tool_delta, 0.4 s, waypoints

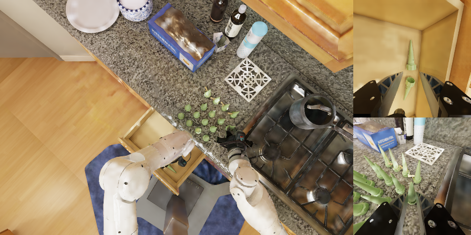R 251 895 75, 9 70 70, 99 0 -13, 17. L -49 1083 -75, -26 91 -32, -57 -41 -71, 40. Camera 952, 0 99 14, 100 0 0

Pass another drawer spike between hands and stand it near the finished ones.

R501503500499500500483 L499499499501500500499
